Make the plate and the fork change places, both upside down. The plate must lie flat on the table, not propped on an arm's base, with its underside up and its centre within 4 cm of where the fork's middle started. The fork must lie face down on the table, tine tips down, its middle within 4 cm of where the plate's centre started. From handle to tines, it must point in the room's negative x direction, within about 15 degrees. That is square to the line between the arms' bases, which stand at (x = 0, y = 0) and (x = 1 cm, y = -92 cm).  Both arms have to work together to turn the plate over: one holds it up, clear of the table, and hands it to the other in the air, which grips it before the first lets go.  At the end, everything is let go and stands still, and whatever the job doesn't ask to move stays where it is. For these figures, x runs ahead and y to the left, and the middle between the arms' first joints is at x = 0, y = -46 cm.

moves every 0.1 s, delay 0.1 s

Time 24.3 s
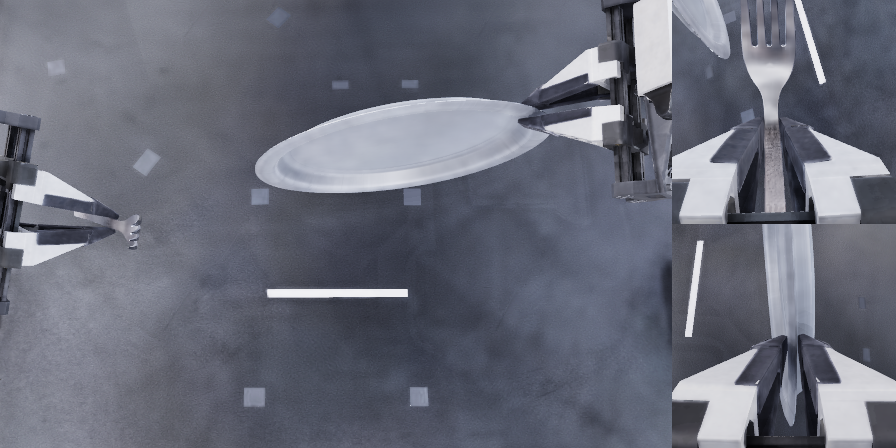C573 R531642313422562512495474597005 L454646290582557506476545414007

R431503517538487502496 L511457490536523476493
R428512504540483503496 L511458488538521476493
R428518494541481505496 L509459490537517476493
R432525481539479507496 L505457492538512475493
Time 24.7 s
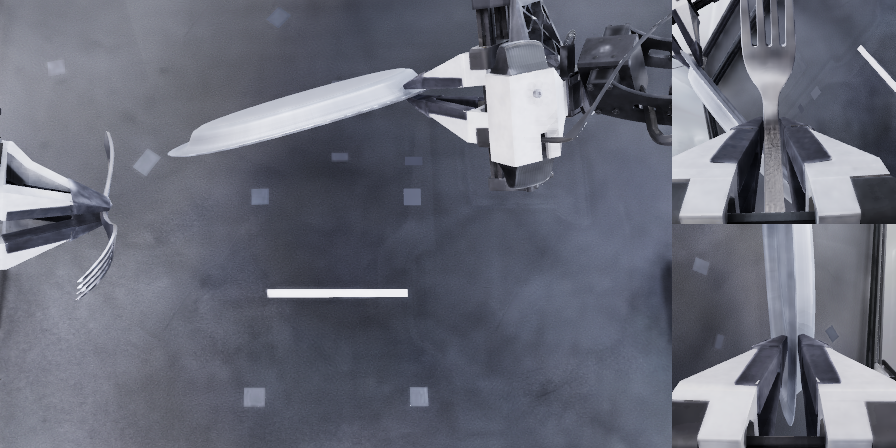C573 R507648317418552524479434572005 L457633288595530505475586455007

R437529473537480508496 L502457495540509475493
R445531461531481510496 L501465498531505480493
R449530453529478512496 L500474502522501485493
R457530445527477513496 L501485503511499492493
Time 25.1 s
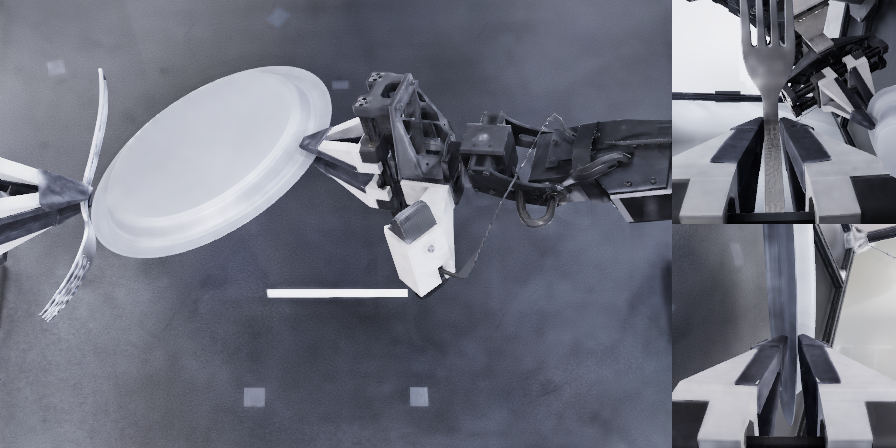C573 R487663307409535520472410533005 L457622287600505504495600497007

R463530441524477513496 L501491501503499496493
R473526447518480512496 L502495499
R479521457514484510496 L502495498497501498493
R486515473509490507496 L502496498497501498493
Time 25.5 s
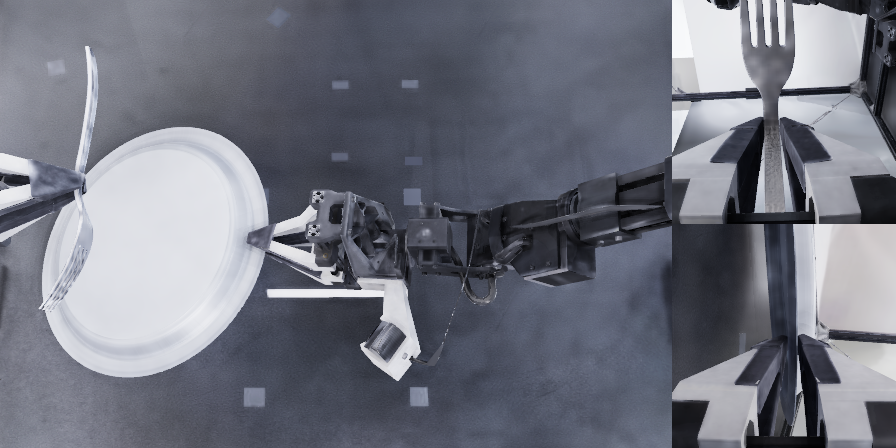C573 R477677290402522504479402504005 L457621288600502505497600502007

R490511484505494505496 L502495498497501499493
R493505491502497504496 L502497498
R495500494501498503496 L502497499
R497495494501498503496 L502497498
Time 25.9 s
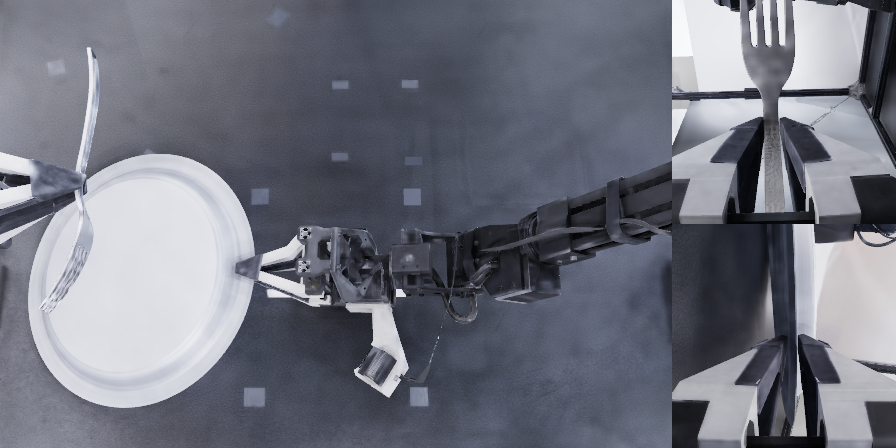C573 R474683288402519502481402501005 L457621288600503505497600500007

R498493494 L501496499
R499492494 L500497499
R499492495 L500497500
R499491495 L500498500
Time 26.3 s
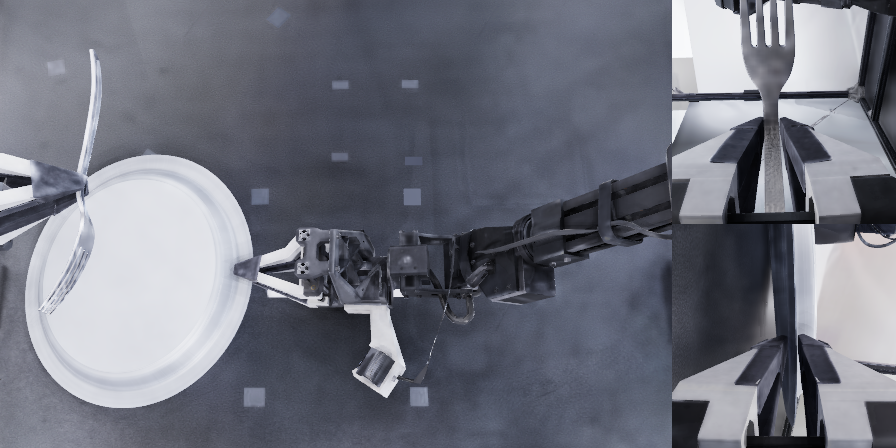C573 R474683288402518502482402500005 L457620288600502504498600499007

R499491494
R499491495
R499492496
R499492497
